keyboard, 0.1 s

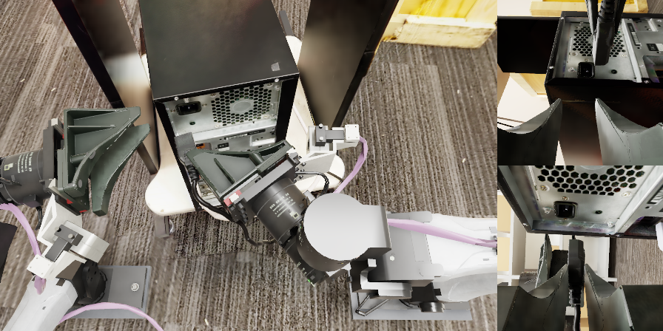R -54 379 191, -61 1 79, 8 100 4, 15. L -133 358 222, 97 -3 25, 3 100 -1, 34. Camera 895, 1 90 43, 100 -1 0

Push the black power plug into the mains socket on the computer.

R> w2 x15 L> r1 w5
